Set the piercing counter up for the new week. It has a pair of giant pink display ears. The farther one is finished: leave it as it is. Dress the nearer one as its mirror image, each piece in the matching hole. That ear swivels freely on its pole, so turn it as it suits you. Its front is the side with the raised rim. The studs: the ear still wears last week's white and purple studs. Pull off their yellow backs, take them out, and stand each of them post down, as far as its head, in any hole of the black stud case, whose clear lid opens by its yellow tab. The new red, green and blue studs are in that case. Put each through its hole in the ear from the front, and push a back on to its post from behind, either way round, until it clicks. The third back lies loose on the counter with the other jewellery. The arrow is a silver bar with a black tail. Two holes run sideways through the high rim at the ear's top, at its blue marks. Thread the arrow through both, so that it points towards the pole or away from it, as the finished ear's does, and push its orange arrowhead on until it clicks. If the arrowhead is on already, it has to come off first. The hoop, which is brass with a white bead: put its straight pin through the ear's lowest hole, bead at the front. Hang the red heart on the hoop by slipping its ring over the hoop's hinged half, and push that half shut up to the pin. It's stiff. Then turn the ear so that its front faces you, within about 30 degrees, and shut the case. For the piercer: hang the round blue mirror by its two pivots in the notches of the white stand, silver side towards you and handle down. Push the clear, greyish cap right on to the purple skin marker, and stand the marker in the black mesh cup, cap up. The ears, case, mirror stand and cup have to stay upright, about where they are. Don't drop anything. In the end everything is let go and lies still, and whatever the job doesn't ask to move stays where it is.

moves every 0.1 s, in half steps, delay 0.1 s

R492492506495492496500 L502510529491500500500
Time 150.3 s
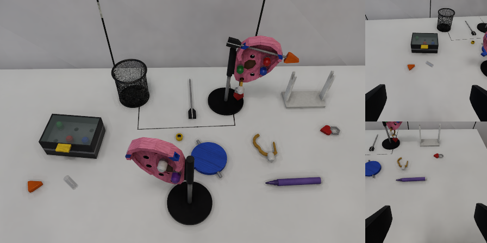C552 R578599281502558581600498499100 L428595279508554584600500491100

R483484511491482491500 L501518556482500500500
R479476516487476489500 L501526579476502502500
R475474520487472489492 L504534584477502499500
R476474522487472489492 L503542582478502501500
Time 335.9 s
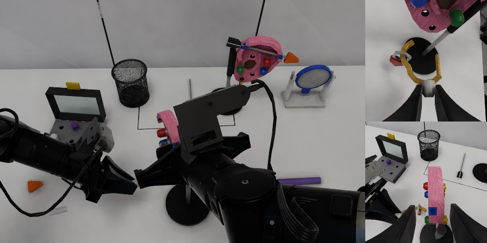C552 R499602323469560574593502538040 L475635320580559491527450418015

R506494506
R505496504
R502498504
hold
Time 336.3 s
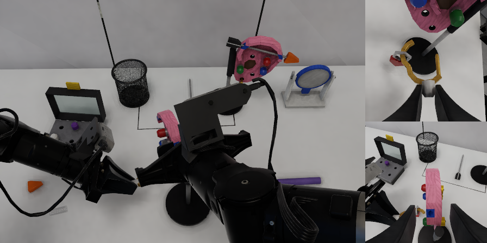C552 R499602324469559575593501537040 L475635320580559491527450418015

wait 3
R496510514 L509500504
R493518524 L515500508
R491520525 L517500507
R486518521 L523500508
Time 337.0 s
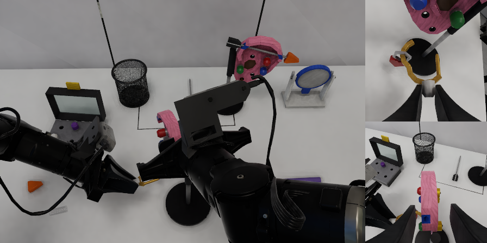C552 R500603327472559576594499535040 L476635321580559491526451417015

R485514515 L524500510
R486512512 L523502513
R489508506 L519502515
R491504500 L517502516
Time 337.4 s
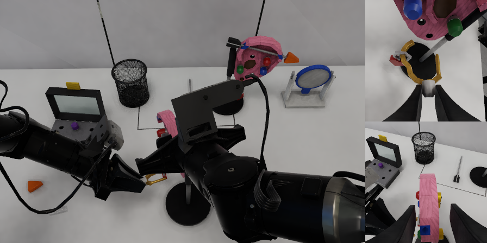C552 R498606330471559576593500536040 L479635321581558489525450417015

R492500498 L517502516501498502490
R492500498 L516502514
R492500498 L510504510
R495502498 L506504508
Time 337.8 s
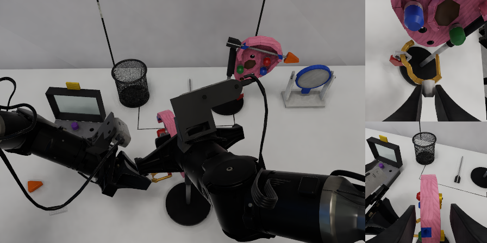C552 R498606330471559576593500536040 L482635322581558489524450417015

L504504507
L502502508
R500500500500500500476 L502502508
R501500502500500500476 L502502508
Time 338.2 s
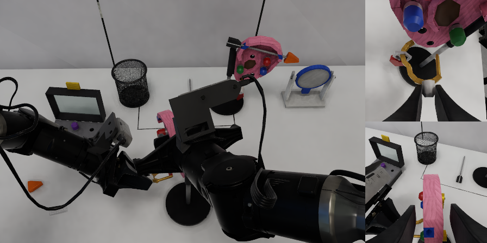C552 R497606330470559575593501537034 L482635322580558489524450417015

R499500503500500500488 L501502506
R499500503500500500495 L502502504
R501500502500500500495 L501500502
R501500502500500500495
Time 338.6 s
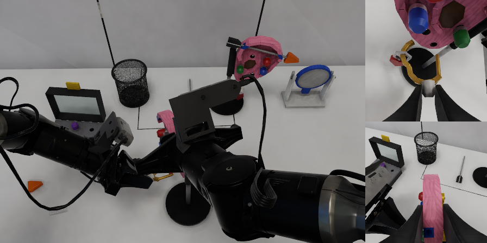C552 R497606330470559575593501537021 L482635323580559490526451417015

R499500503500500500505
hold
L503500505
L505500509
L507500510
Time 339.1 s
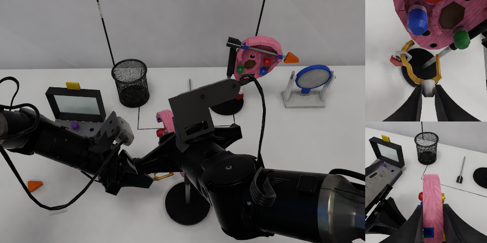C552 R497606330469559575593501537021 L483635324580559490526451417015

L508502507
L509502504
L511502503
L506502503
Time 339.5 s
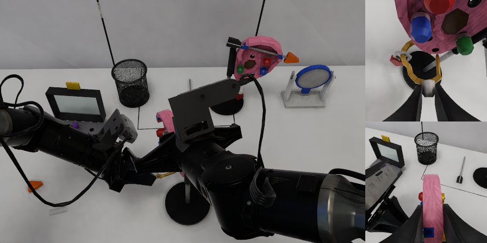C552 R497606330469559575593501537021 L484635325580559490526451417015

L504500503
hold
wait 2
L506502503
L509502504
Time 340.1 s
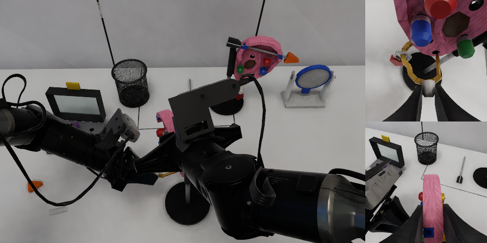C552 R497606330469559575593501537021 L485635325580559490526451417015

L513500507
L514500506
L509500504
L505500502
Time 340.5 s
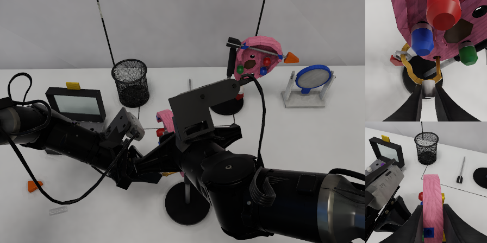C552 R497606330469559575593501537021 L487636326580559490526451417015

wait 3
L505500502
L512500505
L514500506
L512500505
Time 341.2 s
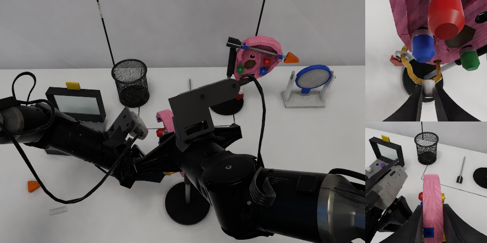C552 R497606330469559575593501537021 L488636327580559490526451417015

L506500503
hold
hold
hold
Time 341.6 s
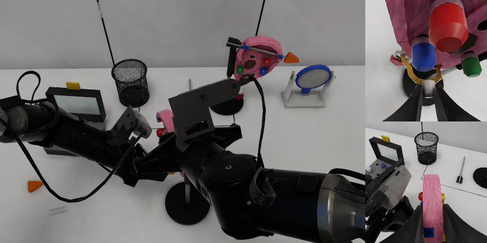C552 R497606330469559575593501537021 L489636327580559490526451417015

R502500499500500500515
R502500499500500500515
R500500500500500500509
hold
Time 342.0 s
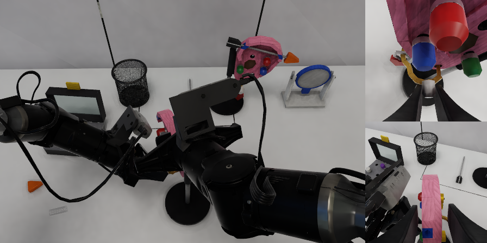C552 R497606331470559575593501537035 L489636327580559490526451417015

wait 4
R519476476499496503500
R536452453499490507500
R556454473500478516494
R564468502501468522493
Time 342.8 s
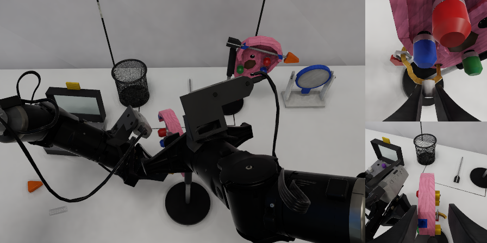C552 R502601328467558575592503539034 L489636327580559490526451417014

R543486513500474518500
R524518512498470517494
R516542512493464517495
R508564516487460518492
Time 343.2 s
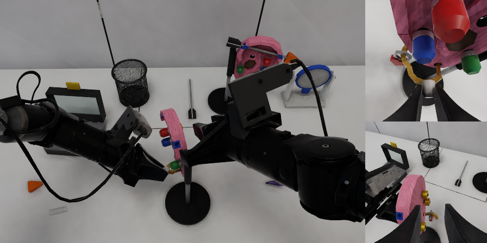C552 R510601331451555568585513551026 L489636327580559490526451417014

R500572521488462516494
R495568521488468516500
R495562530489470517494
R497560538492470518495
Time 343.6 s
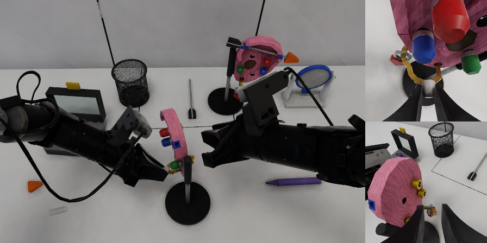C552 R512614335436556553574525563018 L489636327580559490526451417014

R498554544496468518500
R492550549501466520495
R486548550502464521495
R483538541503468519500
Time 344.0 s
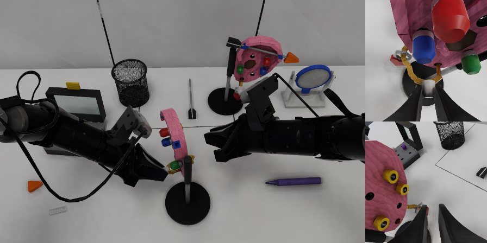C552 R513626343424552539560534572010 L489636327580559490526451417014

R474542528500468516500
R467546515499470514500
R466546509498472513500
R475534504497478511500
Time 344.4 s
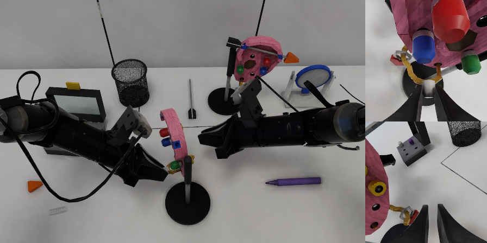C552 R509635348415547525545540580009 L489636327580559490526451417014

R478518493498482510491
R478508484498486508491
R478504480498490508500
R479500482498490505500
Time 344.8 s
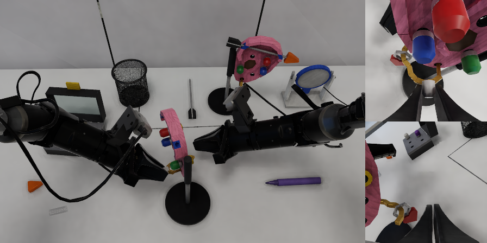C552 R507641348412545516537543582000 L489636327580559490526451417014

R479500482498490505500
R480498484499492507500
R480498484499492507500
R480498484499492507500
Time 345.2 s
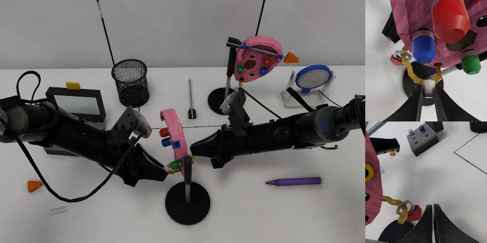C552 R505642345411545513534545582000 L489636327580559490526451417014

R483496484500494504500
R485494490500494504500
R490492494503496505500
R491490496503496505500
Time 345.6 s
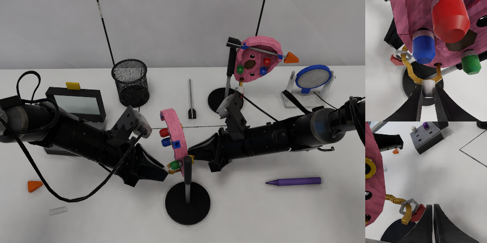C552 R503643344411544510532546583000 L489636327580559490526451417014

R491490496503496505500
R491490496
R494492497
R496494500
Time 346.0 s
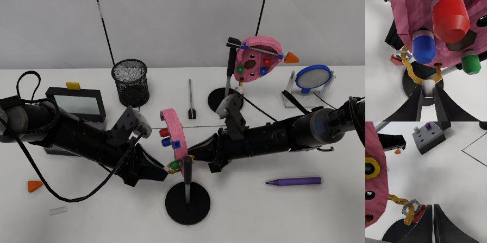C552 R503643343410543509531546583000 L489636327580559490526451417014

R498496501
hold
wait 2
R499494494
R499490485
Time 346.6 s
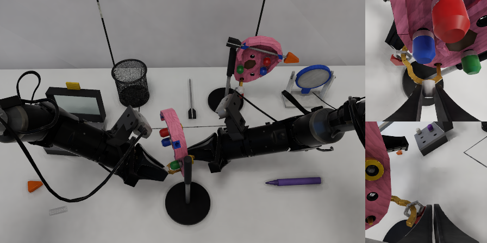C552 R502642343410542509530546584000 L489636327580559490526451417014

R501486477
R504482473
R506482474
R509482475
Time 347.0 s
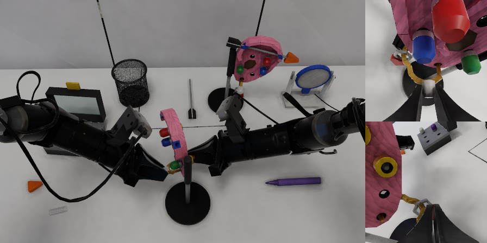C552 R502641340410542509530546584000 L489636327580559490526451417014

R504482473
R502484474
R500484475
R496484475
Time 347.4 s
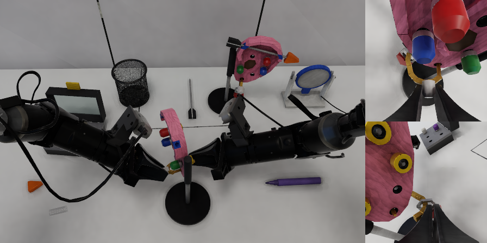C552 R503639337410542510531546583000 L489636327580559490526451417014

R494486476
R491486475
R490488478
R491490480
